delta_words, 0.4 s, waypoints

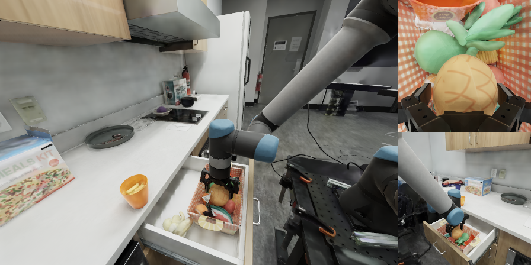R 55 466 383, -1 100 1, 91 1 -42, 85. Camera 588, -2 45 89, 100 5 0

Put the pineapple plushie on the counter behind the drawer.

R down 4 away 1 tipaway 0 close 50
